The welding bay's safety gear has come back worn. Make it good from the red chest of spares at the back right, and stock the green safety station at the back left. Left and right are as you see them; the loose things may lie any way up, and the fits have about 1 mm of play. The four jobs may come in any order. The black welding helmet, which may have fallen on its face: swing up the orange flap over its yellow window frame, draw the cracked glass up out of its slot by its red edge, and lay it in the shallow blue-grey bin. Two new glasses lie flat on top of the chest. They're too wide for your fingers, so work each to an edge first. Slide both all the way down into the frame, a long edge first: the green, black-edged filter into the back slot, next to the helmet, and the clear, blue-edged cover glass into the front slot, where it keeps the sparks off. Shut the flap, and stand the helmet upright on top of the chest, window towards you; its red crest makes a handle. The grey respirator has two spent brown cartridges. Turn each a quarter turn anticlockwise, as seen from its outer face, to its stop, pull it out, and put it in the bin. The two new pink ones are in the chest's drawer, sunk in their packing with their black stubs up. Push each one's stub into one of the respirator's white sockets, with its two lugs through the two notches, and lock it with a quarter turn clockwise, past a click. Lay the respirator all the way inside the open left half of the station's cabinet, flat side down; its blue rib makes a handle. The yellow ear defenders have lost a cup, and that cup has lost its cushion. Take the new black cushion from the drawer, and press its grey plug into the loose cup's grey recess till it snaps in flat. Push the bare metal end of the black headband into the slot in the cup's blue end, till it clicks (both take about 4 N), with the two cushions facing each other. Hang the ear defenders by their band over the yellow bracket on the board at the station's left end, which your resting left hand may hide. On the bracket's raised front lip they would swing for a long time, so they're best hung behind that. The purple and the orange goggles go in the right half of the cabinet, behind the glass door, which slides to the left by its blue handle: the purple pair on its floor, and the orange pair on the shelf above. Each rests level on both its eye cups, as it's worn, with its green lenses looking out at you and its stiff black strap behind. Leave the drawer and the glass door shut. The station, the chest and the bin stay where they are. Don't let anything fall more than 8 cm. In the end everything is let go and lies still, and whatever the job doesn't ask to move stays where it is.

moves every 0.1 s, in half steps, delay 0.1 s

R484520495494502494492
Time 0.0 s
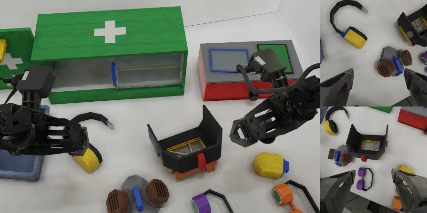C556 R539650335468592524414482452070 L456645328526590535596478484070

R471542490489504485492
R455556484490502479483
R447556490494502477486
R446554494496502480492
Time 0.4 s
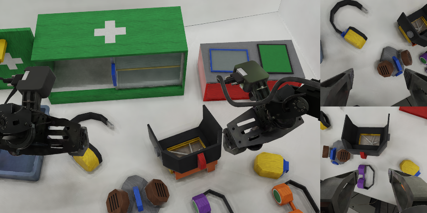C556 R534660332479596517410488458051 L456645328526590535596478484070

R450546496499504482488
R456538499503504486489
R462530499503502490494
R468522501505500492500
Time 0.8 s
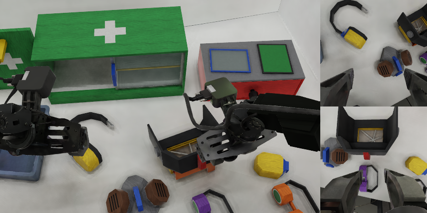C556 R528669330490598516408497461040 L456645328526590535596478484070

R472516504504500494500
R480506504
R480502504504500500494
R482504505504500500494
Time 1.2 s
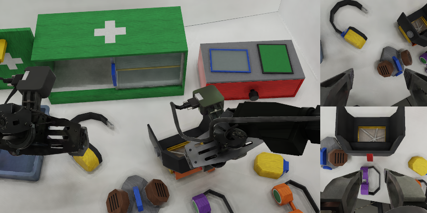C556 R525672330494598517407501462038 L456645328526590535596478484070

R480504504
R478504504504500500500
R480504504
R480504502502500498500
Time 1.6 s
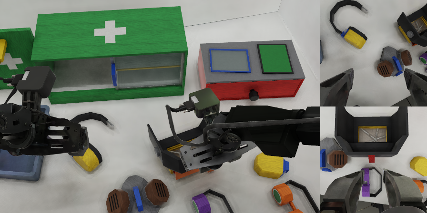C556 R524674329496598517407502463035 L456645328526590535596478484070

R484500505
R486496505
R490494503
R490492503
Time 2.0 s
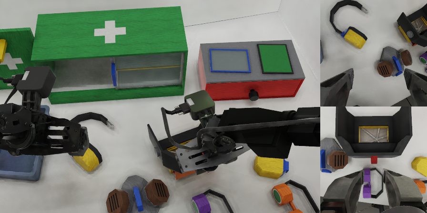C556 R523675329497598517407503464035 L456645328526590535596478484070

R490492503
R492492505
R492494503
R494494502
R496496502
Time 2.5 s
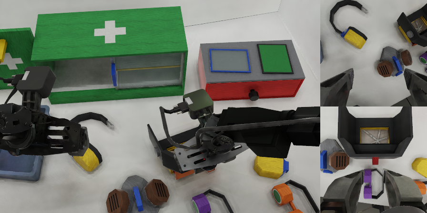C556 R522675330496598518407503463035 L456645328526590535596478484070

hold
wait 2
R502514504
R503524508502502500500
R505532510
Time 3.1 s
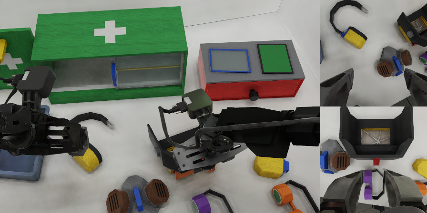C556 R520675330495598519407502463035 L456645328526590535596478484070

R509532507
R514530503
R514528501
R514526499
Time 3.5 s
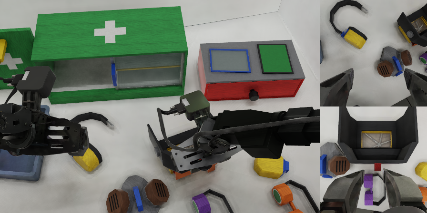C556 R520679332494598520407502463035 L456645328526590535596478484070

R512528499
R512526499
R514526499
R514520497
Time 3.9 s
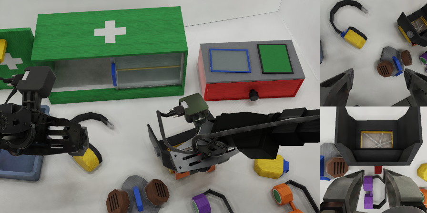C556 R519682332494598520407502463035 L456645328526590535596478484070

R516514497
R514512497
R516512495
R514510497
R514510497
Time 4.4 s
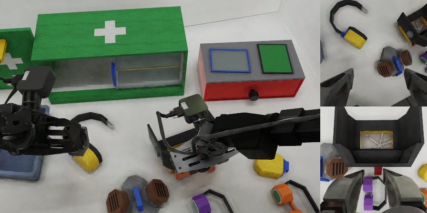C556 R520683332495598520407503463035 L456645328526590535596478484070

R512508497498502498465
R506504496498500500465
R502502498498500500480
R500502500500500500487
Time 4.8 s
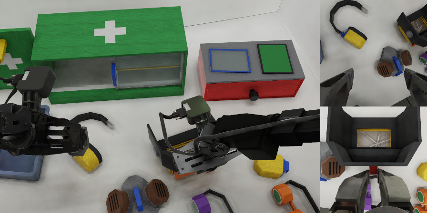C556 R521683332495598519407503463014 L456645328526590535596478484070

R502502498500502500487
R502502498498500500487
hold
hold
hold
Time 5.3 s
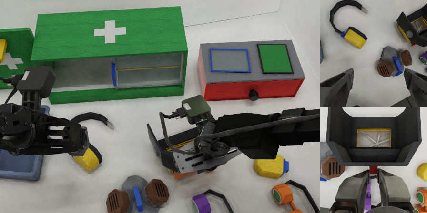C556 R521683332495598519407503463014 L456645328526590535596478484070

hold
R500486498
R500470498
R498458498
R492448503
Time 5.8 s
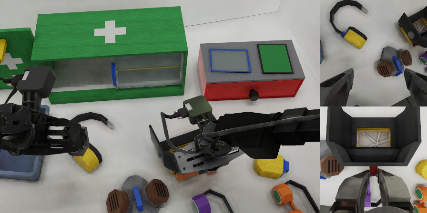C556 R524682330499599516407504465014 L456645328526590535596478484070

R483454509506498506490
R479464512508498507490
R479474512506498506490
R479476512506498506490
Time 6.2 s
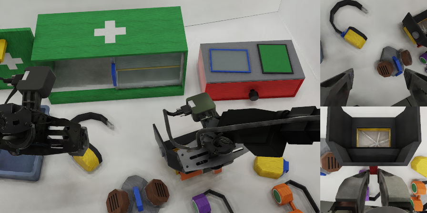C556 R524679330499599516406505465014 L456645328526590535596478484070

R479476512505496508490
R477478512505496508490
R483482509506498506490
R489488507
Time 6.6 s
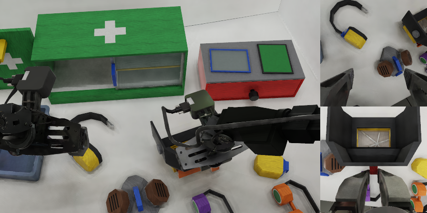C556 R522677331497598518407503464014 L456645328526590535596478484070

R494494502
R496498502
hold
hold
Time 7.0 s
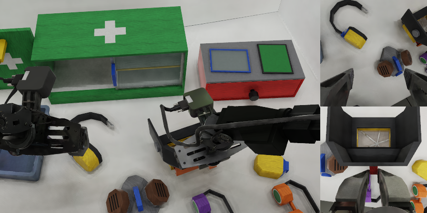C556 R522676332496598519407503464014 L456645328526590535596478484070

hold
R498478502490516503490
R498456504479532508490
R499430508465552515490
R501414510452562520490
R499420514440564521490
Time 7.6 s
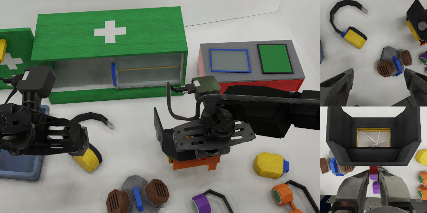C556 R520665332491600503401491491014 L456645328526590535596478484070

R495434516432560521490
R490464521424554520490
R488490525418548518490
R486514529414542519490
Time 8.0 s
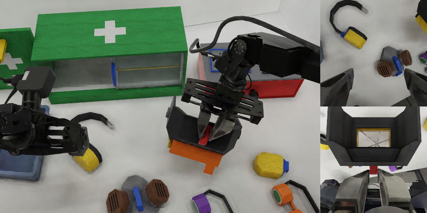C556 R519656337474591468406485531014 L456645328526590535596478484070

R483524533414538521490
R483528535416534525490
R485528535417532530490
R486520527434524529490
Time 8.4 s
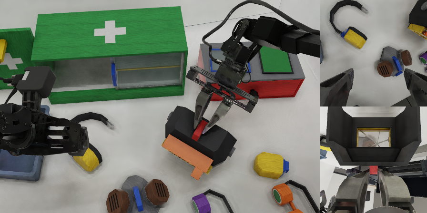C556 R516661344455564438417495556014 L456645328526590535596478484070

R488514521448518526490
R491504509469510518490
R494496500483504511490
R496492496491502507490
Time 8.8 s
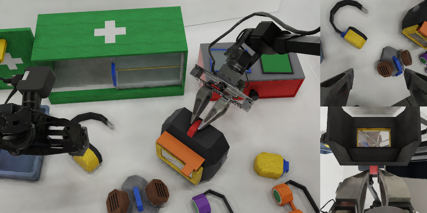C556 R515663347445547431422500562014 L456645328526590535596478484070

R498492496493502508490
R498492494493502508490
R498494494492502505490
R500496494494500504490
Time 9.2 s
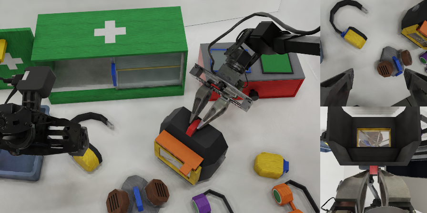C556 R514662347444545431422499563014 L456645328526590535596478484070

R502500496
hold
hold
hold
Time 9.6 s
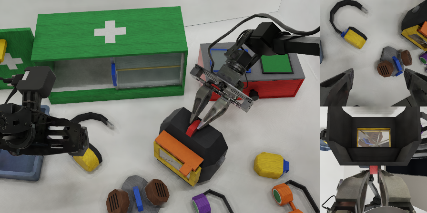C556 R514662347443543430422500563014 L456645328526590535596478484070

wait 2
R500510500
R500516500
R498520502
R500516504
R498514506
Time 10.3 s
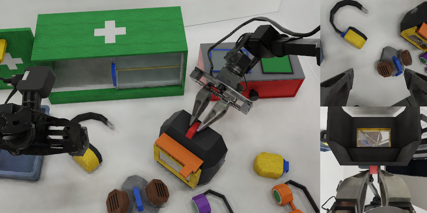C556 R514665347444542429422500562014 L456645328526590535596478484070

R497514508
R497514508
R497514510
R497510510
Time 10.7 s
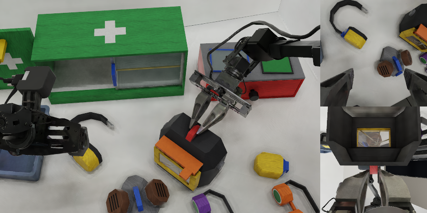C556 R514667346444542429422501562014 L456645328526590535596478484070

R497504510
R499500510
R497500510
R498500506
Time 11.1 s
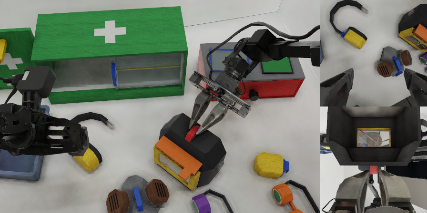C556 R514668347443542429422500562014 L456645328526590535596478484070

hold
hold
R500498500500502500521
R500498500500502500521
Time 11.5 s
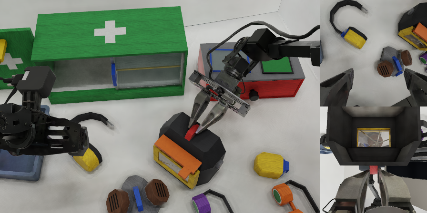C556 R514668348443542430422500563017 L456645328526590535596478484070

R502500500500500500516
hold
hold
hold
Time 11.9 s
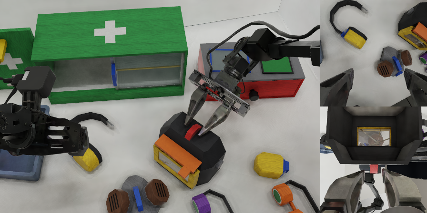C556 R514668348443542430422500563033 L456645328526590535596478484070

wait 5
R518488523 L517516489492508495500
R537478545 L536534479485516491500
R550478582529496494500 L564560457469526482487
R554490607557492486500 L583578440460532475487
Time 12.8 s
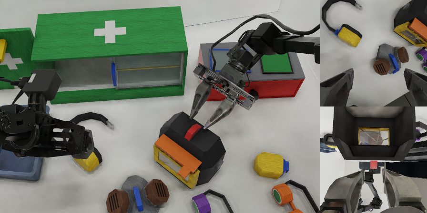C556 R519665354444546431422497562033 L461649326533590526593472479065

R548496624576484480500 L594582433453532466480
R544492634586480477500 L600580430447532462486
R543496636582478474500 L607578446447522456477
R543498642582476472500 L612576459446514452483
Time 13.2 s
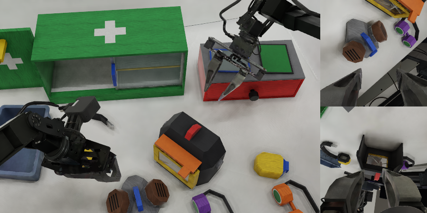C556 R529667376459579455414483548033 L478664315555583491579445473039

R543504642575474470496 L609576495458502453476
R541510640569474469500 L606572526469492455483
R537524637561472467500 L592566559487484463483
R538534635555472466500 L579564570496482470490
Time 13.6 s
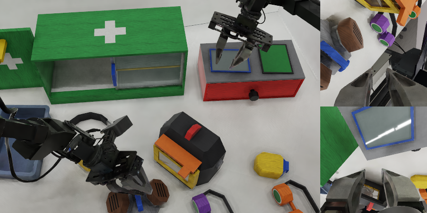C556 R539670400481597488405484527030 L496678317574563476562423487012

R534538625549472468500 L557548565502484478489
R531534617545472467500 L540534551505488484494
R523524594534478475500 L522512528505494490500
R514516573528482480500 L513498511505498492500
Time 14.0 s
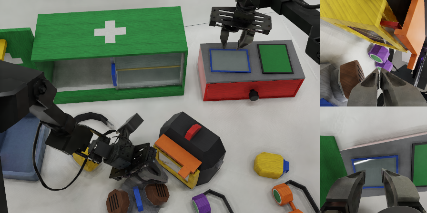C556 R546678420499599510401498510030 L503687327581557483556418492000

R501504544517490489500 L508490503504500494500
R494498524510494495500 L506490500
R489494511506498498500 L506490498
R487492509 L504490496
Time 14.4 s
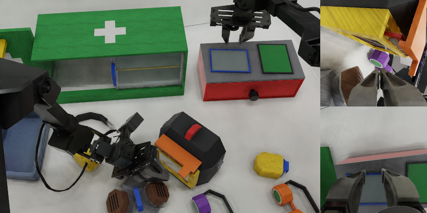C556 R548680424504599516400503506030 L504687327582556485555417492000

R487492507 L504490498
R487492507 L502494498
R489496507 L500494500
R496496506 L500494500
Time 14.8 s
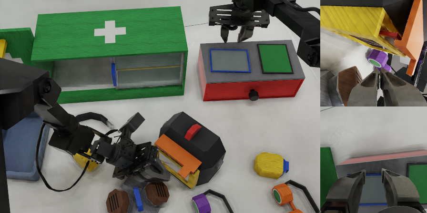C556 R547679425504598517400503505030 L504686327582555484554417491000

L500496498
hold
hold
hold
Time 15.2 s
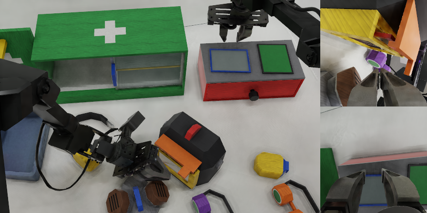C556 R547679425504598518400503505030 L504686327582555485554416490000

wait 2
R498514500500498502500 L524500496
R494526498 L549500494
R496532496 L545480491
R499536492 L529462494
R501528490 L511448507
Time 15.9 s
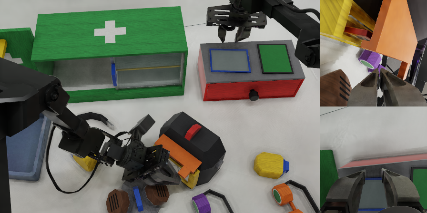C556 R546682426503598520400502505030 L511683325582555484554416491000

R501520490 L504444504
R501514490 L506444506
R501510492 L509446511
R501512482 L519452520
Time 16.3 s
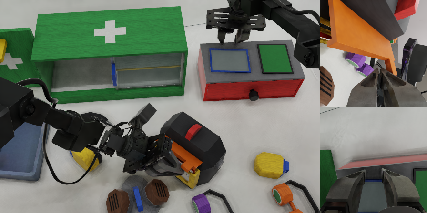C556 R546683426503598519400502505030 L511673326582555485554417492000

R502510472 L528454532
R501502464496498500500 L537462543
R497502456 L538472547
R496502452 L538484547
